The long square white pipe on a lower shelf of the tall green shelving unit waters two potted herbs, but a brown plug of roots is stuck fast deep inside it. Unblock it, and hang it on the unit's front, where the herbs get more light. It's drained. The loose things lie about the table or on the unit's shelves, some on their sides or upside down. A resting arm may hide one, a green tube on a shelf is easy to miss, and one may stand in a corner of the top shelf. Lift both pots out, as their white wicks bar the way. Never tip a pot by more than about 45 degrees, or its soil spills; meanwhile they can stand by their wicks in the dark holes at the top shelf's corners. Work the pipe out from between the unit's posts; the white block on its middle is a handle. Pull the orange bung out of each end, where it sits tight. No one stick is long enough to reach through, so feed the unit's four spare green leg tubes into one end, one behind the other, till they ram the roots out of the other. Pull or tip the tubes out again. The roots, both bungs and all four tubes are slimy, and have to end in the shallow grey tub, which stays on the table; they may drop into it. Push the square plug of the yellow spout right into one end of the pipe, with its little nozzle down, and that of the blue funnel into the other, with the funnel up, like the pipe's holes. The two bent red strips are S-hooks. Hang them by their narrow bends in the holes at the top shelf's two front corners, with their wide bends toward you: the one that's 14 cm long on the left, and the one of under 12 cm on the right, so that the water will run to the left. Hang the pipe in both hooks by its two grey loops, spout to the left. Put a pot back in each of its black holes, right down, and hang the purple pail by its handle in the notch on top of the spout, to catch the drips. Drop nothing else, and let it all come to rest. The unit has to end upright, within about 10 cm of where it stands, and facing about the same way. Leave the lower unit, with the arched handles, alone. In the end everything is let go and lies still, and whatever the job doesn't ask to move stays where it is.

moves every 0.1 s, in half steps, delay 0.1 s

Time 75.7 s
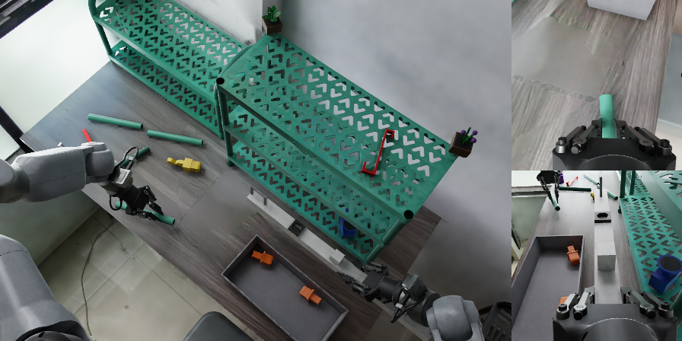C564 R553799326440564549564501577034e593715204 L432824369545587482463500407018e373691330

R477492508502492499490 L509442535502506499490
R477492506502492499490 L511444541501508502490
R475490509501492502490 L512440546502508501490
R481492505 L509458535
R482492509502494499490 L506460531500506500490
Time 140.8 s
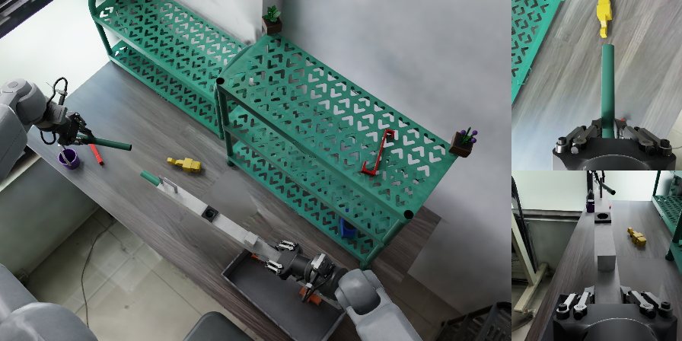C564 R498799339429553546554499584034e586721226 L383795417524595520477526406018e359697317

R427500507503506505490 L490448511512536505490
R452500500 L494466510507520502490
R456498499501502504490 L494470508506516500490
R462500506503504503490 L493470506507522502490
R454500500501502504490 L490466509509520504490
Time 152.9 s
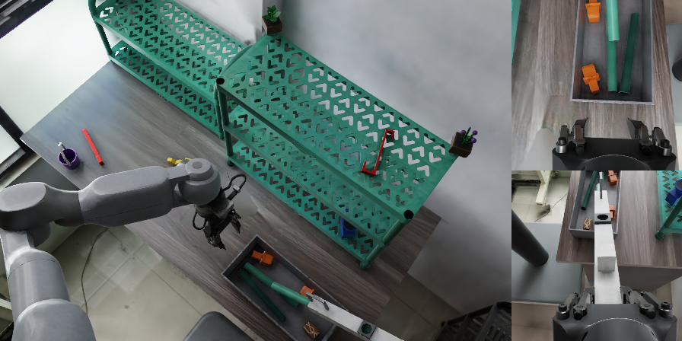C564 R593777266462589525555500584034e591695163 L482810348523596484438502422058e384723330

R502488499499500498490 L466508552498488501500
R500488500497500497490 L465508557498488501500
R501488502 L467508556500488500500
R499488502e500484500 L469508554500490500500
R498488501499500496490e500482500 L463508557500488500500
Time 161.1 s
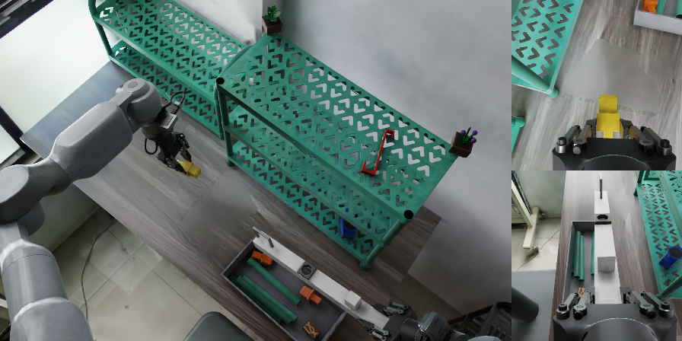C564 R556767293456581538564498577034e594687174 L452801396529595486455501411032e382714333

R444512538509504512490 L516448465500514500490e484468500
R431514537510502514490 L517442462500518500490
R448512524507502511490 L515460471500512500490
R451510525505502511490 L513458472500512500490
R443510536509504512490 L516448465499516498490
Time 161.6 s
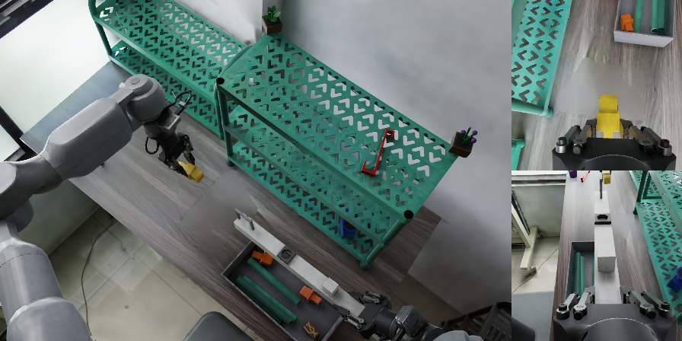C564 R544769301450574546567499575034e595690179 L455790387527594482445500417032e379709333

R432514539509502512490 L521440463501516498490
R446512523504500509490 L516456473501512498490e492474500
R461506517504500507490 L517464477499510498490e495474503
R472502518506502507490 L512470474500510500490
R473502513504500507490 L516470473500510500490
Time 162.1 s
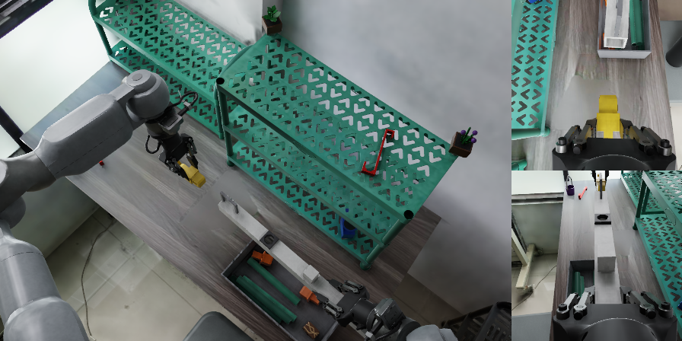C564 R534772309447567551569499573034e596693184 L459779380526594478435500424032e378704333

R476502511 L510474477500506500490
R482502511503502503490 L510478483500504500490
R488500509 L507482488500504500490
R488498503 L510488491e499478502
R492496502 L514492490e499476502
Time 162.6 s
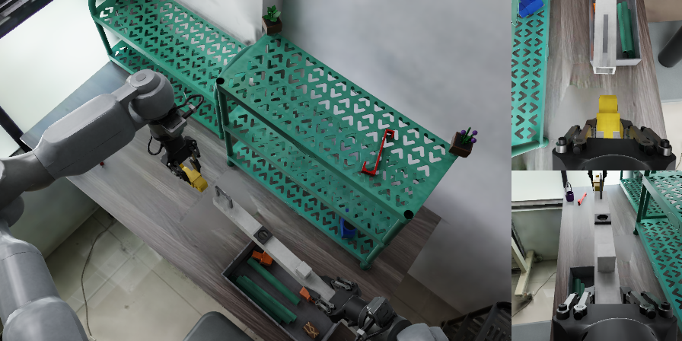C564 R530773311445565553569500572034e596695187 L462774375524594477431500427032e377703333

R494496502 L508496490
R496498501 L510496489
R496498501 L511496489499502498490
R496498501 L508496492
R496496501 L505498497
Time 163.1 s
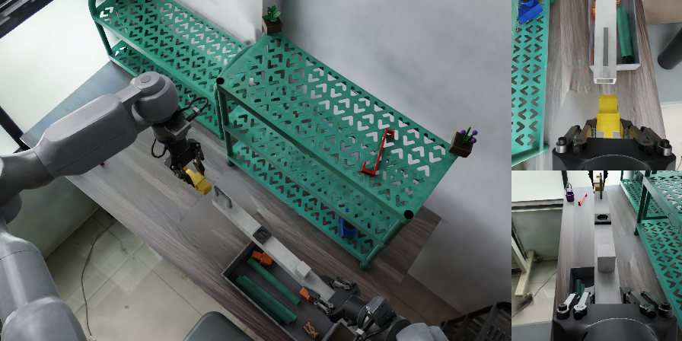C564 R530773311445565553569500572034e596695187 L464773373524594476431500428032e377700333

R496496501 Le498488501
R496498501 Le498488501
R496498501
R496498501
R496496501
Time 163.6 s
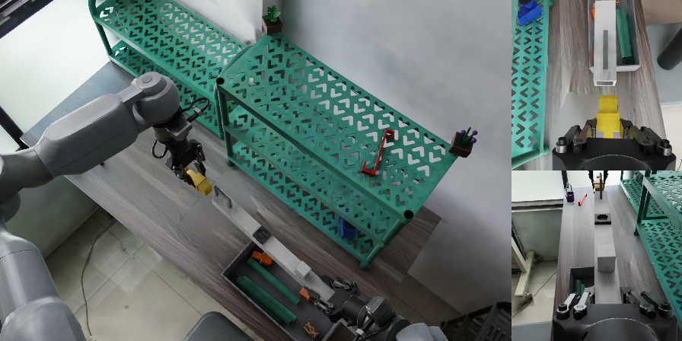C564 R529773311445565553569500572034e596695187 L464773372524594476431500428032e378699334

R496496501
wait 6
L504502499
L507504496502500501490
L511506493
L512506491
L509506494
L507506494e505484505
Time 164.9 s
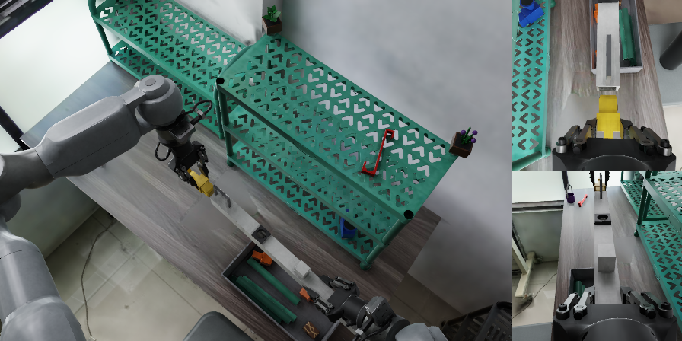C564 R529772311445565553569500572034e596695187 L466773371524594478431501428032e378699334

L508506492e505482505
L505502495
L503500497
hold
hold
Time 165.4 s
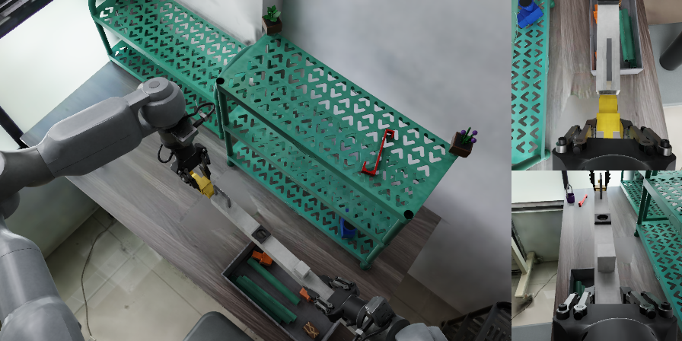C564 R529772311445565553569500572034e596695187 L468774370524594477431500428032e378697334

L501500498
L501500498501502502490
L505500495
L506500492
L508500492
L510500491e505484503
L509500494e503480503
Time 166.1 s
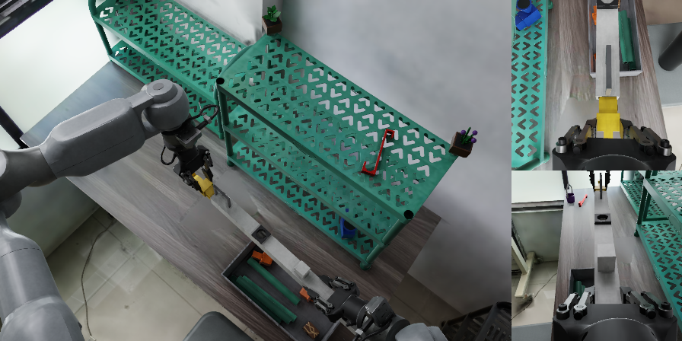C564 R529772311445565553569500572034e596695187 L469774369523595477430500428032e379696335

L504500493
L508502492
L510502491
L510500489
L513500486
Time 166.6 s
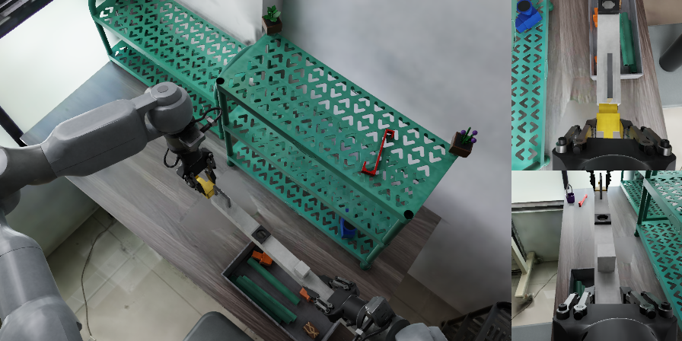C564 R529772311445565553569500572034e596695187 L471774367523595478431500428032e380694335

L513500486
L515500486e507484504
L513500486e505482505
L511498487
L511498487
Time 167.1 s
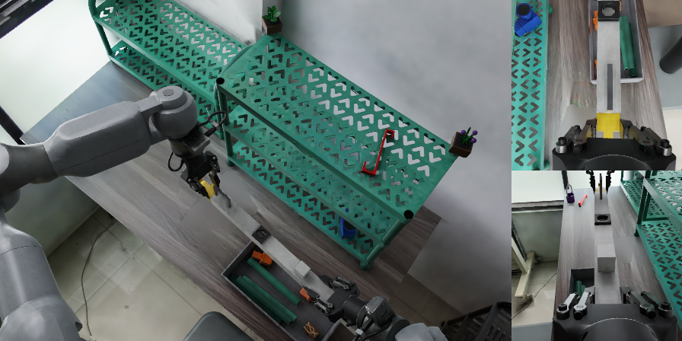C564 R529772311445565553569500572034e596695187 L473774365523595478431500428032e381692336

L516498483
L518498481
L500500500500500500490
L500500500
hold
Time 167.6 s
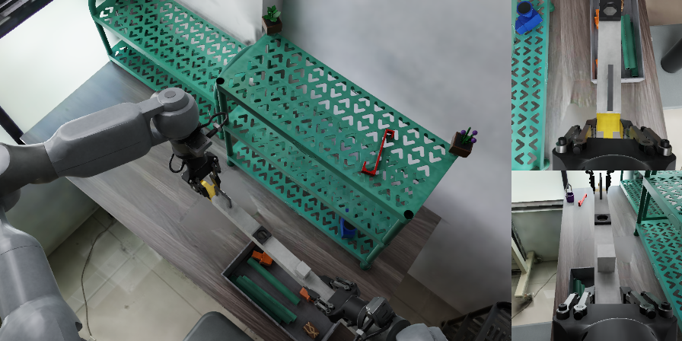C564 R530772311445565553569500572034e596695187 L474774365522595479431500427032e381692336

hold
L501500498500500500524
L501500498500500500524
L501500498500500500520
L501500502500500500505
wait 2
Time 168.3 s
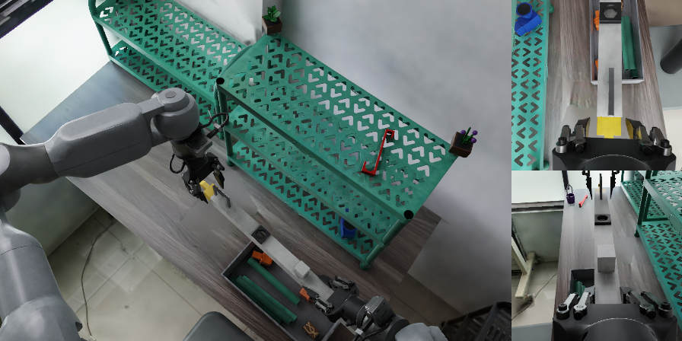C564 R529772311445564553569500572034e596695187 L474774365523595479431500427054e381692336

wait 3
L497490503
L493478506
L489454511
L486436516
L493456514
R506520513 L498482509
